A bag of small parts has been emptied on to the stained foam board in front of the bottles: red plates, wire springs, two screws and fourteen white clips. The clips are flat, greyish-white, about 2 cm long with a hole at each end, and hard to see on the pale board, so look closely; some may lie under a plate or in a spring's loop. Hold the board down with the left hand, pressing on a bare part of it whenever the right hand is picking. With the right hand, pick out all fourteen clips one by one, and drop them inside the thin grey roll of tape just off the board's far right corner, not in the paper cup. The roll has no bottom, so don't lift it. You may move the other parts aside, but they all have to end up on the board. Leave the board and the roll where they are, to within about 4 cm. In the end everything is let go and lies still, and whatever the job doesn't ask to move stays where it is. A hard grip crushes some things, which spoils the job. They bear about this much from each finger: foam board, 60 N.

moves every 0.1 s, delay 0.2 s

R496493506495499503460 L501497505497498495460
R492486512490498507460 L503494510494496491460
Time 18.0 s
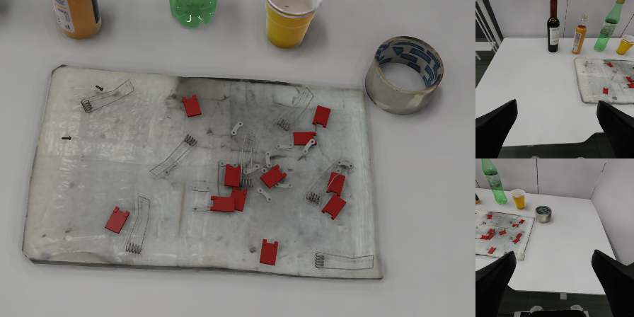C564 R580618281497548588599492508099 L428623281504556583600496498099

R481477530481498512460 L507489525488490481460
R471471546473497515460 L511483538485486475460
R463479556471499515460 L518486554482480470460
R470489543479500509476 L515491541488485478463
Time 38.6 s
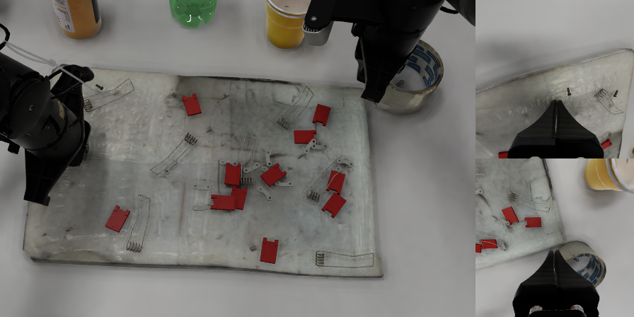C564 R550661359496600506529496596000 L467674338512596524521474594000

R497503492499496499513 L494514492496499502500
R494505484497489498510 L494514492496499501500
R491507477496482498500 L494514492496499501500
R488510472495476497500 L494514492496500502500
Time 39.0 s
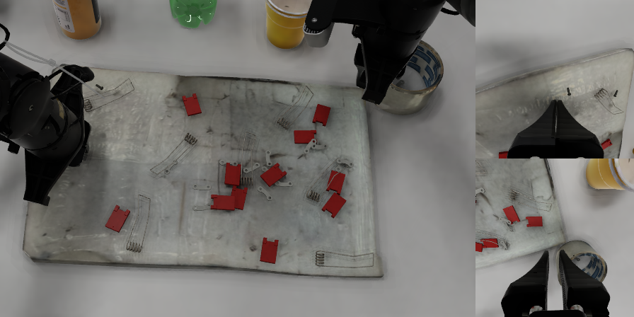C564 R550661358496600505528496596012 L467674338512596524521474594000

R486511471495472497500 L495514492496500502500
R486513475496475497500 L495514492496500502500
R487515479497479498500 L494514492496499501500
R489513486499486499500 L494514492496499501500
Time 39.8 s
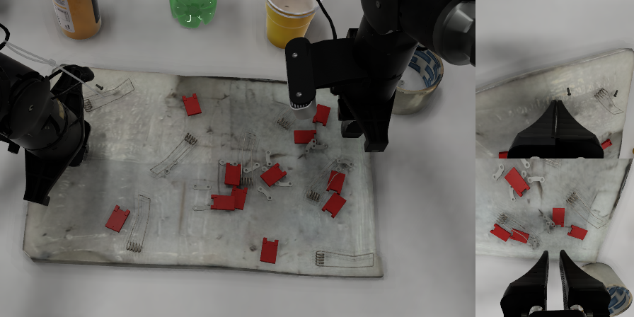C564 R545667345500600496493503600013 L467674338512596524521474594000

R497503498 L494514492496499501500
R497503498 L494514492496499501500
R497503498 L494514492496499502500
R498503499 L495514492496500502500
R499503499 L494514492496500502500
R500503499 L494514492496500502500
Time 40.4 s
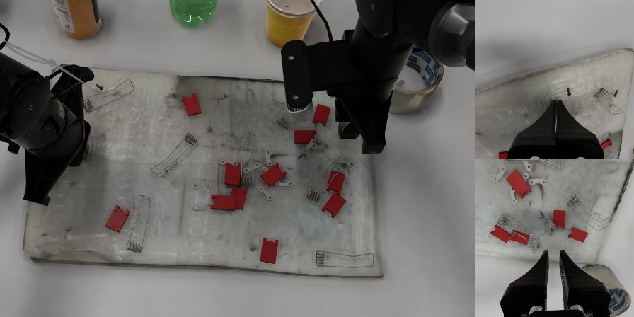C564 R545667345500600497492503600013 L467674338512596524521474594000

R500503499 L494514492496499502500
R500502499 L494514492496499501500
L494514492496499501500
L494514492496500502500
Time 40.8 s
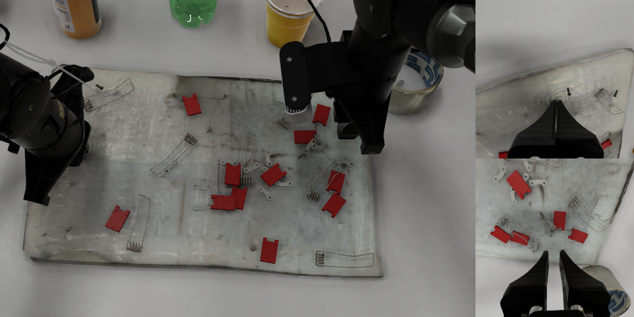C564 R544667345500600497491503600013 L467674338512596524521474594000

L495514492496500502500
L494514492496500502500
R497501498500499500500 L494514492496499502500
R494502496499497501500 L494514492496499501500
R492502495499496501500 L494515492496499501500
R491502496499496501500 L494514492496500502500
R492508497 L495514492496500502500
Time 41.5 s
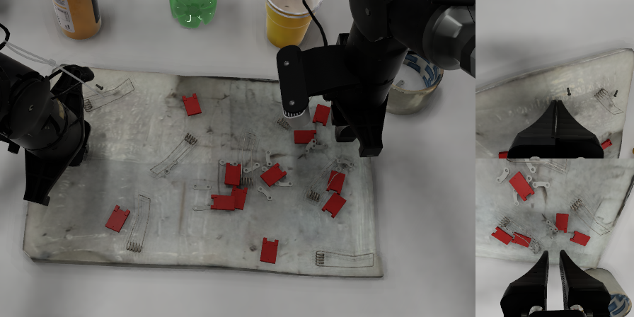C564 R544668344501600496489504599013 L467674338512596524521474594000

R493514498 L494514492496500502500
R496516499 L494514492496499501500
R497515499 L494514492496499501500
R498512500 L494514492496499502500
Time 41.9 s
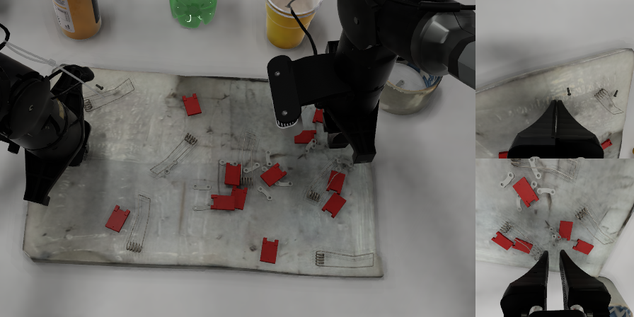C564 R542671343501600496485504599013 L467674338512596524521474594000

R498510500 L495514492496500502500
R498511500 L495514492496500502500
R498512500 L494514492496500502500
R498509500 L494514492496499502500
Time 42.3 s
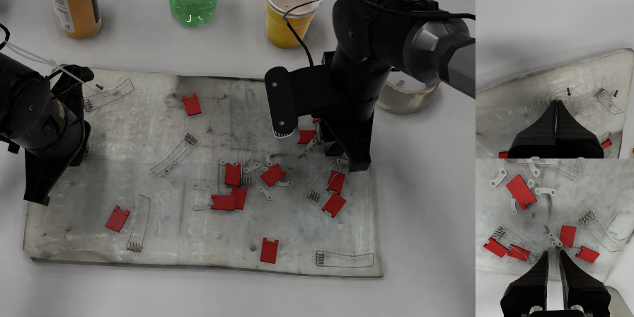C564 R542675343501600496485504599013 L467674338512596524521474594000

R498508500 L494514492496499501500
R498508500500501501486 L494514492496500502500
R498507500500501501486 L494514492496500502500
R498508502501502501495 L494514492496500502500
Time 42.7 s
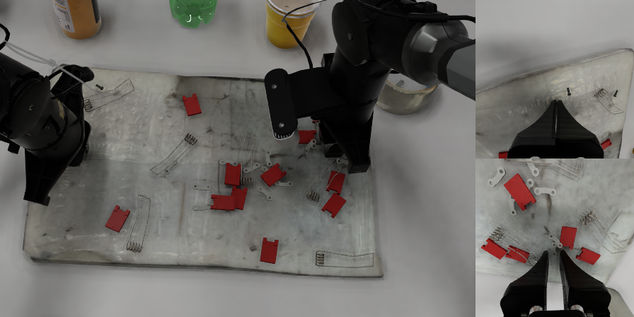C564 R542675343501600495485505599009 L467674338512596524521474594000

R498508502501502501495 L494514492496499502500
R498508502501502501495 L494514492496499502500
R498503503 L494514492496499502500
R498497503 L494514492496500502500
R498487503 L494514492496500502500
R498476503 L494514492496500502500
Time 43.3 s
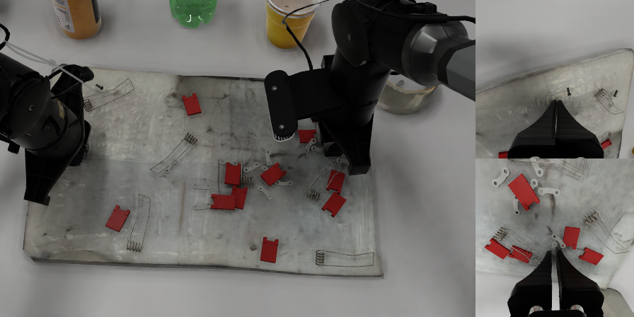C564 R542675343501600495485505599005 L467674338512596524521474594000

R498472503 L494514492496500502500
R498471502 L494514492496500502500
R498480501 L494514492496500502500
R499487501 L494514492496500502500
R498491500 L494514492496500502500
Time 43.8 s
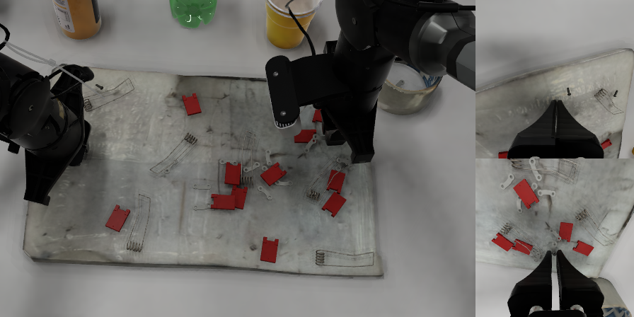C564 R542669344501600496485504599005 L467674338512596524521474594000

R498492501 L494514492496500502500
R498493501 L494514492496500502500
R498493501 L494514492496500502500
R498494501 L494514492496500502500
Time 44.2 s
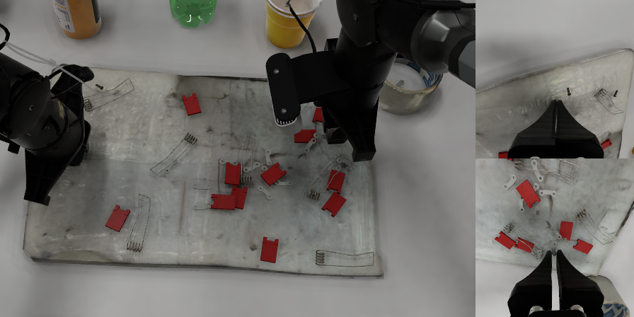C564 R542668344501600496485504599005 L467674338512596524521474594000

R499496501 L494514492496500502500
R499498500 L494514492496500502500
L494514492496500502500
L494514492496500502500
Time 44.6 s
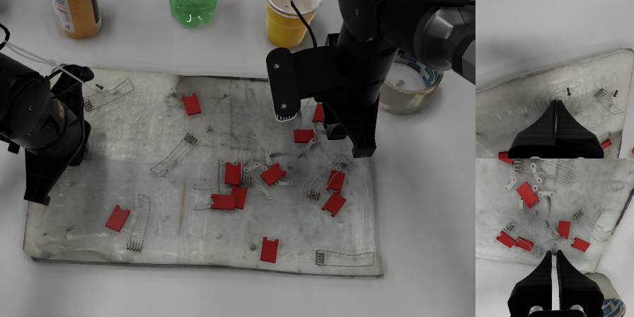C564 R541667344500600496486504599005 L467674338512596524521474594000

L494514492496500502500
R505498504500501500495 L494514492496500502500
R509495507500503500495 L494515492496500502500
R519488517502508500495 L494514492496500502500
R530484525503514501495 L494514492496500502500
R544483537505524501495 L494514492496500502500
R553483544506531501495 L494514492496500502500
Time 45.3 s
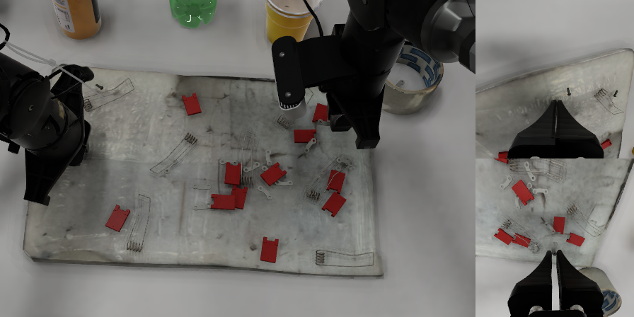C564 R543664347500600498490502599005 L467674338512596524521474594000

R556494547506533501495 L494514492496500502500
R557506546506532501495 L494514492496500502500
R542525532503522500495 L494514492496500502500
R528538520502514500495 L494514492496500502500
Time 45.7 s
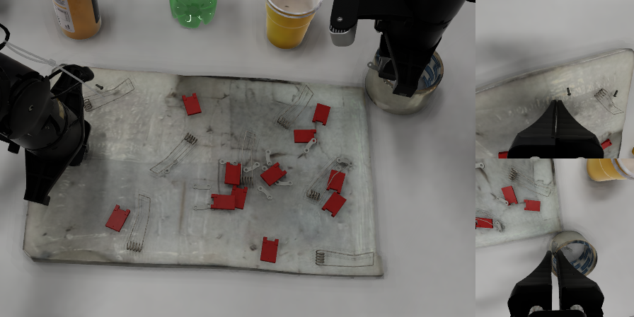C564 R558658361497600506523495597005 L467674338512596524521474594000

R514537510501506499495 L494514492496500502500
R507531505 L494514492496500502500
R506520502500501499514 L494514492496500502500
R506512502500500499511 L494514491496500502500
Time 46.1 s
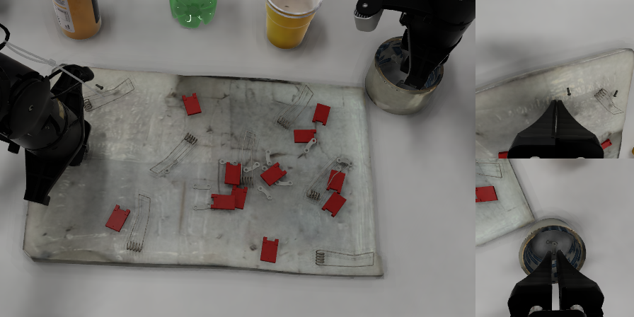C564 R566667367498600508538494592005 L467674338512596524521474594000

R506508502500500499507 L494514492496500502500
R506507501 L494514492496500502500
R506506501 L494514491496500502500
R506506501 L494514492496500502500
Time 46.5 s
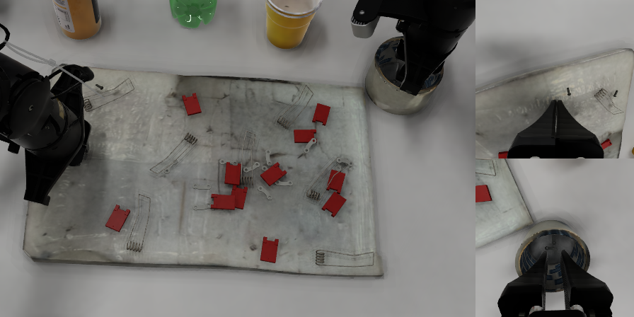C564 R566669367498600508538494592016 L467674338512596524521474594000

R505506501 L494514492496500502500
R503504500 L494514492496500502500
R502502499 L494514492496500502500
R501501499 L494514492496500502500
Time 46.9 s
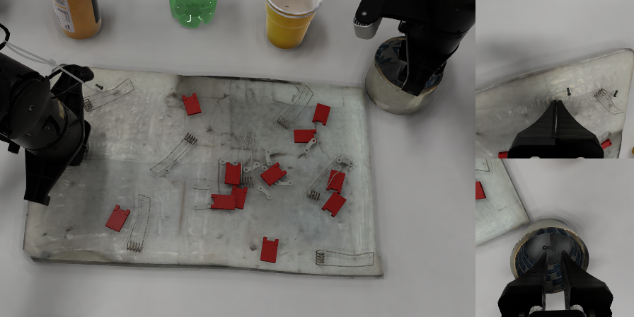C564 R567671368498600508539493592016 L467674338512596524521474594000

L494514492496500502500
L494514492496500502500
L494514492496500502500
L494514492496500502500
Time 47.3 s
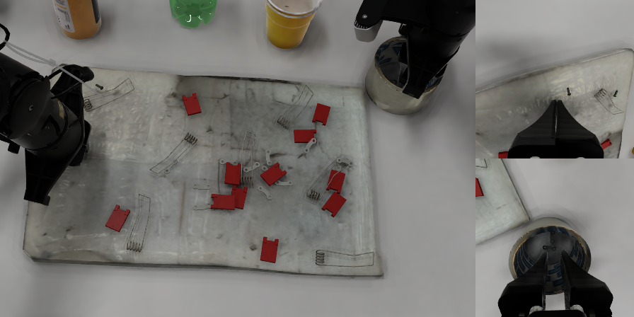C564 R567671367498600508539494592016 L467674338512596524521474594000

R500489501 L494514492496500502500
R500480501 L494514492496500502500
R487467493500498500500 L494514492496500502500
R473457485500496500500 L494514491496500502500
R452467472498492501500 L494514492496500502500
R434482462497489501500 L494514492496500502500
R426496455495486501500 L494514492496500502500
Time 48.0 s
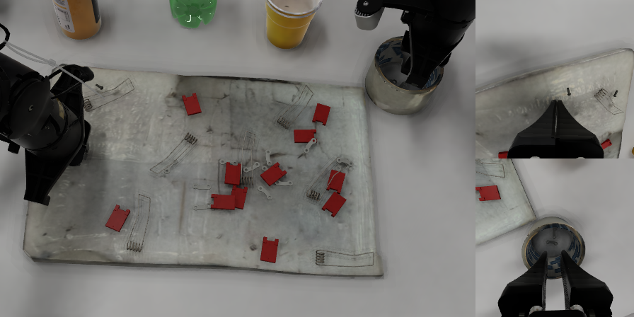C564 R564663366498600508536493593016 L467674338512596524521474594000

R424503453494484502500 L494513492496500502500
R424504454494484502500 L494513492496500502500
R424504455494484503500 L494514491496500502500
R424504455494486503500 L494514492496500502500
